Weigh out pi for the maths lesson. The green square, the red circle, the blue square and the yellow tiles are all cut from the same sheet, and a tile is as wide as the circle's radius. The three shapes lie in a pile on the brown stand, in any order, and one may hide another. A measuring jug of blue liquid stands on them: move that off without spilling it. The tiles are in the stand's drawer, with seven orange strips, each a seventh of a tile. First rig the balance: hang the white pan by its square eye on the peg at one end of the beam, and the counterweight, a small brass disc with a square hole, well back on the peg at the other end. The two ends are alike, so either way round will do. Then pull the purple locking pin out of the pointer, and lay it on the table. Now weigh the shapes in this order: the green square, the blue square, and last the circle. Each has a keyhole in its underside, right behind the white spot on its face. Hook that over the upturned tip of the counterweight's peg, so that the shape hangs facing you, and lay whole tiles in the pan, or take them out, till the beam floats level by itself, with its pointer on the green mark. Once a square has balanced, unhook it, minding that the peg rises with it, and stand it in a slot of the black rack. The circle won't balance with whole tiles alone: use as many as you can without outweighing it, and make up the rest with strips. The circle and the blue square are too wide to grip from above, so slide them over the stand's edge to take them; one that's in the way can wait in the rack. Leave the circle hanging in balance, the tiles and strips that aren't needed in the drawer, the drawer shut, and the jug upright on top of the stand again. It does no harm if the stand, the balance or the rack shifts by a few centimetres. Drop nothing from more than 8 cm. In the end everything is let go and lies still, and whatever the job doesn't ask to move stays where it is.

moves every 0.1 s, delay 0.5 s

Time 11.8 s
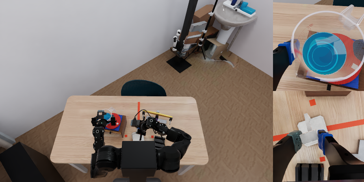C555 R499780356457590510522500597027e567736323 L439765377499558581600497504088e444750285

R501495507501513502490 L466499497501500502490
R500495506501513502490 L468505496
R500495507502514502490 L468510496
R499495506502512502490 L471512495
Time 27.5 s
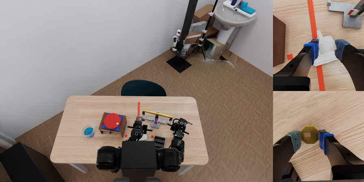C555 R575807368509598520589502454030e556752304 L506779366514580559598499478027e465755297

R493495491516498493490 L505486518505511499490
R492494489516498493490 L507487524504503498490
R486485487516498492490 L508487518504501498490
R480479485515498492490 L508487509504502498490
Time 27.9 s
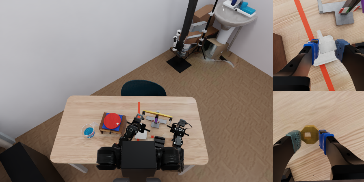C555 R575803368519585548590504457030e554754291 L507776368531579553588498452027e458753303

R477475485516497493490 L506489504504502498490
R478476484516497493490 L506490504503502498490e495497507
R478476484516498492490 L506491503503502498490e494496507
R478477484515498493490 L504490505504501499490
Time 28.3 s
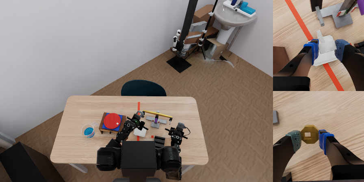C555 R572799366525570567592505461030e550754281 L506776373532579552585499448027e456752308

R485487489508499497490e501491483 L502494502
R488490492509498496490e506493488 L502496501
R489485495514496492490 L502498500
R492492495509498495490
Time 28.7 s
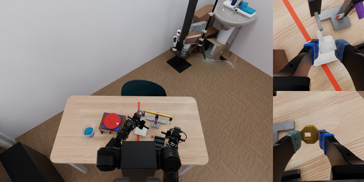C555 R564787361529547583594503466030e545752270 L508775374534578552585499447027e456752309

R495498496509499496490
R494495499515498494490e504501503
R494497500516497493490e506503507
R494495502516496492490 Le495498504
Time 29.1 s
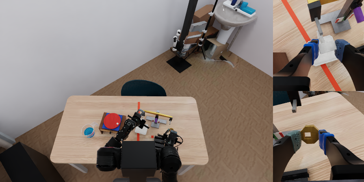C555 R559779358529527592595503469030e543750265 L508773375535577554585499447027e455751310

R497494504517497492490 Le495497504
R496494505518497492490
R498497507511498495490
R500498510504499498490
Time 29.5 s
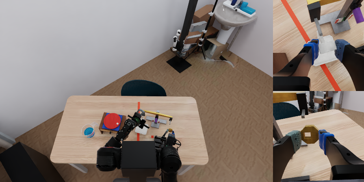C555 R556778356528506596596502472030e543750265 L508773374535577554585499447027e454751310

R501496511503499499490
R501496510503499499490e508503510
R502497510e509502509
R501497507
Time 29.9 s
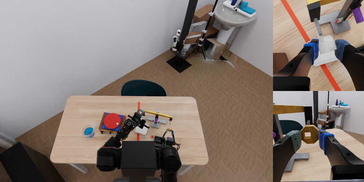C555 R556777357525487596597499475030e544752269 L508773375535577554585499447027e454750311

R501497504
R501499502
R501499501
R501499501
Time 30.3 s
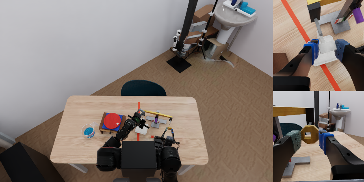C555 R556776360524484596597500476030e544753272 L508773375535577554585499447027e454750311

R500498502
R500498501
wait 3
R502499503500499500490 L500500502499499501490
R505498505500498501490 L501501505498497502490
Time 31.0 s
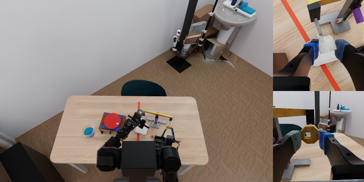C555 R556776361523483596597499476030e546753273 L508773375535577554585499447027e454750311

R506499507 L502500507
R504500508 L504499507
R503500508 L504499506501501499490
R502499507 L503500505
R502499506 L503500505
R501500505 L503499505
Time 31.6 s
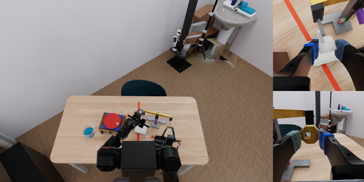C555 R557775362522483596597500478030e547753274 L508773376532578554586500449027e454750312

R501500505 L503498506e499496508
R501500504 L502499504e498496507
R501500502 L500500502
hold
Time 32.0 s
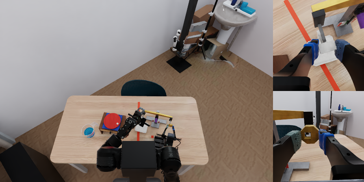C555 R558775365522483596597499478030e547754276 L508773378532578554586500449027e455749314

hold
hold
hold
hold
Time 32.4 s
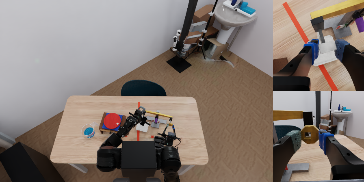C555 R558775366522483596597499477030e547754277 L510773380533577554585500448027e455749316

hold
hold
hold
hold
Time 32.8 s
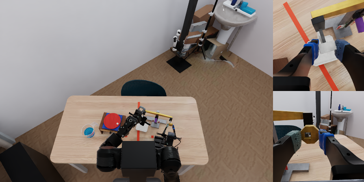C555 R558775366522483596597500478030e547754278 L510773380533577554585500448027e455748316

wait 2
R500500503 L501499503
R501501507499499500490 L502498507
R502501510 L504498510
R503500511 L505498511
R502499508 L505498508
R501499507 L504499504
R501500507 L503500501
R501500508 L502501500e496497504
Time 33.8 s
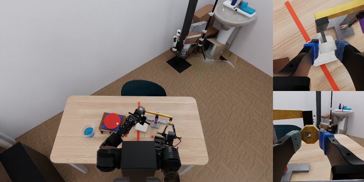C555 R559776368522484596598500478030e547755279 L509773382532578554586500449027e456748317

R501500507 L502501499e495497504
R500501504 L500502500
R498502501500500501490 L500503500
R498502500 L500503499
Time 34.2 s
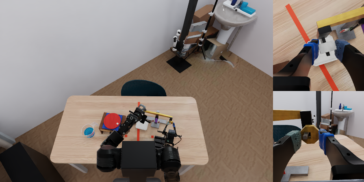C555 R560776371522484596598500478030e548755282 L510774384533577554586500449027e456747319

L500503498
L500502499
L500502499
L500502499
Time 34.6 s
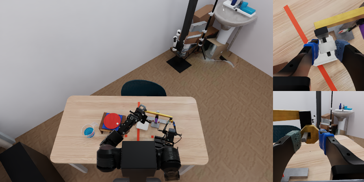C555 R560776373521484596598500478030e548756283 L511774384533577555586500448027e456747320

hold
hold
R499501500500500500515 L500501499499500500516
R499501500500500500515 L500500499499500500517
R500500500500500500511 L500500500499500500513
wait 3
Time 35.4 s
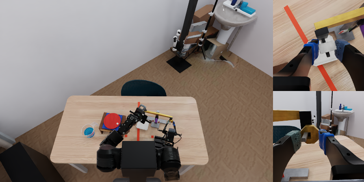C555 R560776373521483596598500478033e548756284 L511774384533577555586500448030e456747320

hold
hold
hold
R496500486 L496491494
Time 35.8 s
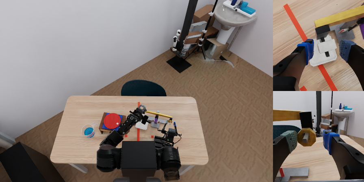C555 R560776373521484596598500478043e548756284 L511775384533578554586500448042e456747320

R492500473 L492483488
R490503464 L490477487
R489505462 L488480485
R489505477493501502500 L478491496497497502540
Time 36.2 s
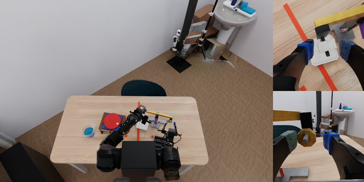C555 R560776372521483596598500478043e548755281 L510774383533578553586499448042e455747319

R489506493487501503500 L468503507494494503540
R489502502488500503500 L462509513493492504539
R488501503489500504500 L462508514493492504520
R488503503487500504500 L462507514492492504508
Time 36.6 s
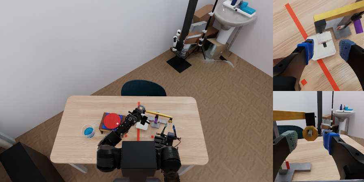C555 R556776362521485597598501479043e547754275 L507766378533578553586499448049e451746319

R488501503488500504500e505497495 L463506514493492504500
R489500503489500503500 L464505515493493504500e486487509
R489501504488499503500 L463506515493493504500e486485511
R490501504488499503500 L462505516493493505500
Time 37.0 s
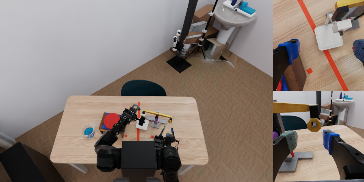C555 R553777362523503597597501477043e547752270 L494770380525585546590497457095e447744319

R489500504488499503500 L463505514493492505500
R489499505488500503500 L464505514493492504500
R490498506490500503500 L464504514493493504500
R490497507490500503500 L463504515493492504500
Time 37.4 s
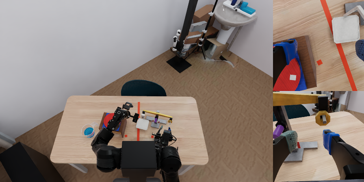C555 R548779364523522595597501477043e547751269 L480774385517591537594496466095e443741321

R490498507489500503500e491505509 L465504515493492504500e496482514
R491496508491499503500e488506509 L468503513494493503500e497482514
R492497506495500503500 L477499511497496503500
R492498507492501503500 L489497507
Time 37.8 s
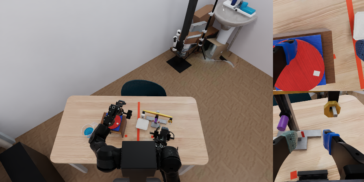C555 R544780364521539590597501476043e547752271 L468777388510595528596498474095e441737325

R487500507485501505500 L498497504
R485496511486500505500 L500499502
R487494512489500504500
R490495510491500503500
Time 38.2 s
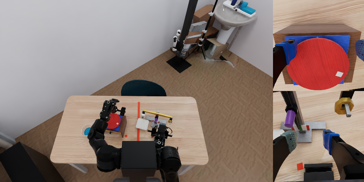C555 R541781366519552583597500477043e545754275 L456779391504598519599500483095e440732329

R494495508496500502500e491503512 Le495494501
R495497506497501502500e491502510 Le494493501
R493501503493501503500 L496498501
R493500504492500503500 L497498501
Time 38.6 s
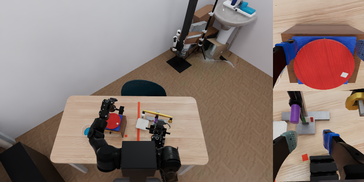C555 R537782368517571569597499476043e544756281 L456779392503598519599500483095e440731330

R493498506493500502500
R494499506495500502500
R495498505
R498499502
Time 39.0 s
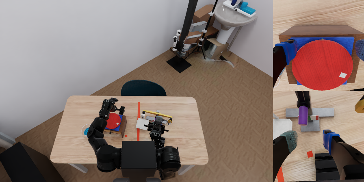C555 R534782369515578561597500476043e541757288 L456779392503598520598500482095e439730330

hold
hold
hold
R500503506 L500505500
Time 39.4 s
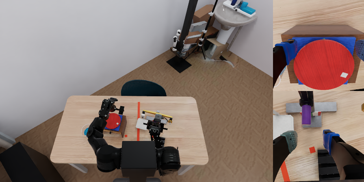C555 R533781371514582556597500475043e540757291 L456779392503598520598500483095e439730330

R502506512 L500511501
R503506516 L500515500499499500500
R503505517500501499500 L502516499
R504505517 L502512497
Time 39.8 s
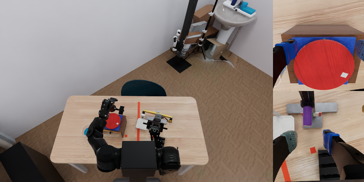C555 R532782371514582556597500475043e540757293 L456779392503598520598500483095e439729330

R503505517 L501509495
R503503511 L500507495499500500500
R501500505 L499506496
R501499502500500500464e506499502 L499505493
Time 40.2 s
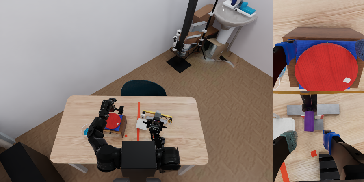C555 R533785376514583555597499476043e540757296 L455782394503598521599500485095e440730330

R500500501500500500464e506499502 L499503491
R502499501501500499477 L498503489
R500500501500499500492 L498504488
R500500500500500500492 L496504485
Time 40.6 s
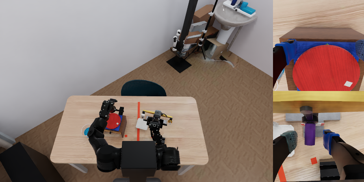C555 R533786379514582555597500476037e540757300 L455784393503598521599500485095e440731329

R500500500500500500492 L496503481e484500487
L495503479e483499485
L494504478
L495505482
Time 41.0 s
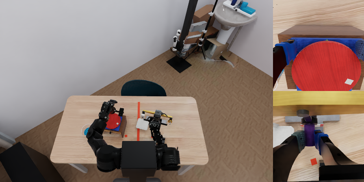C555 R534786380515582555597499475016e540757300 L454784390503598521599501484095e437731327

L496506486
L498499491
L498493494
L499487498
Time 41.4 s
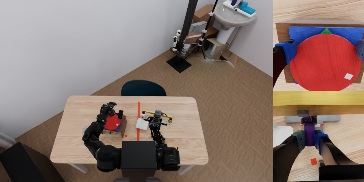C555 R534786380515582555597499475015e540757300 L454783384504597523599500484095e433731323

L500483502
L503484497507503504460e488490496
L506487488512507509460e483491488
L506492479511511513460
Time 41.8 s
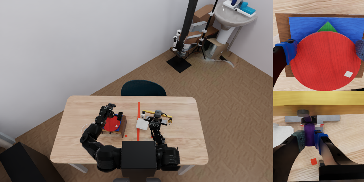C555 R534786380515582555597499475015e540757300 L453782381503598520599500484095e430730321

L506495478511510513468
L507496477511510513481
L507496477511511513493
L506498477510510513500
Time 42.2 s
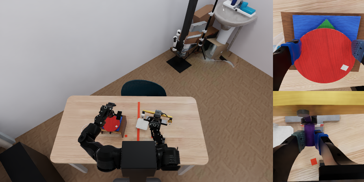C555 R534786380515582555597499475015e541757300 L455776381498596529598507481062e428728319

L506499477510510513500
L507502477510510512500
L506503477510510512500
L505507475510511510500
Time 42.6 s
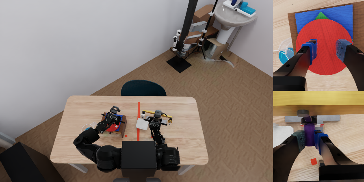C555 R534786380515582555597499475015e541757300 L457772373484586549590533472031e423727314

L506509474511513509500e496512472
L504514472510513509500e497513467
L503521467508512507500
L501523467507512508500
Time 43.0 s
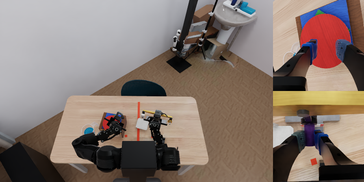C555 R534786380515582555597499475015e541757300 L460770366477572565578554468031e421727309

L500522470508513509500
L496521475509512509500e500505465
L492521477509511510500
L490518481508509511500
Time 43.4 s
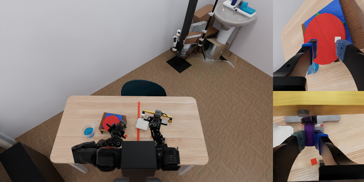C555 R534786380515582555597499475015e541757300 L462773358483555582565569467031e420730300

L491516485507508512500
L491511491509508512500
L490510493510508512500
L488510494510508512500
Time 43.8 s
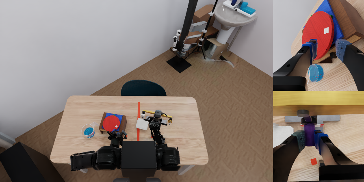C555 R534786380515582555597499475015e541757300 L461777353491539592551581471031e420731292

L486510494509507512500
L486510494508506511500
L488509494507504509500e526512469
L490508495506503507500
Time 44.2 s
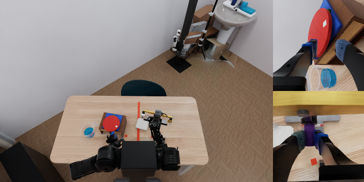C555 R534786380515582555597499475015e541757300 L458779351499523597532592479031e423732281

L490508495505502506500
L491507497505502507500
L490506497505502506500
L492505497504501504500
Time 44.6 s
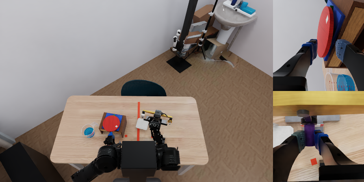C555 R534786380515582555597499475015e541757300 L454780352509508599514599491031e430736271

L494504497e524509494
L498502499
L499502499
L499502499
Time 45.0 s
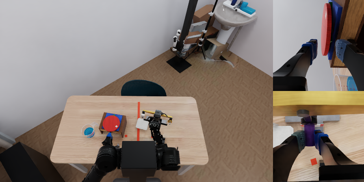C555 R534786380515582555597499475016e541757300 L451782351517500599502600500031e441741265

L499502498
hold
hold
hold
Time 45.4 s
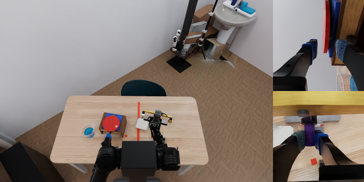C555 R534786380515582555597499475016e541757300 L450782351516499599501600501031e447744263

hold
R500500497 L501501504500501500489
R499500494 L502502509499501500489
R498500493 L503501512499501500494
R498500492 L504498514e511509507
R496500483 L504499513e513509507
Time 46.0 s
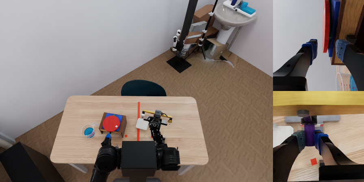C555 R534786380515582555597499475016e541757300 L450783351515499599502600501031e447744264

R493500474 L502498512
R492501470 L502498511
R493501468 L502498511
R490515474 L502499511e509506507
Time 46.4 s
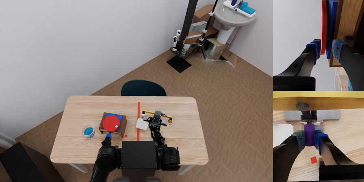C555 R533786377514582555597499475016e541757296 L451784354517502599501600498021e448745265

R487529481 L502499511e510507507
R489529486 L501498509
R488529486e484498489 L501498505
R486530487e483498490 L500498502
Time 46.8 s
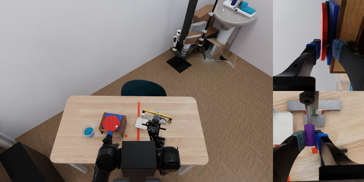C555 R529786367514581557597500477016e540757289 L452784358517501599501600499021e451748268

R487529486498502501490 L500499502
R491528488 L500499502500500500480
R493526491 L500499501501500500480
R494524491 L500501501500500500492
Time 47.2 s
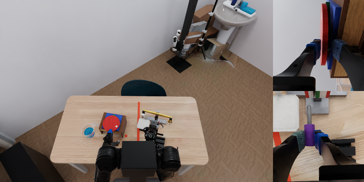C555 R525794364514581557597500477016e538757284 L452784360516501599502600499021e453749269

R498519494 L500502500499500500493
R501516497 L500502500499500500493
R502514499
R502508501
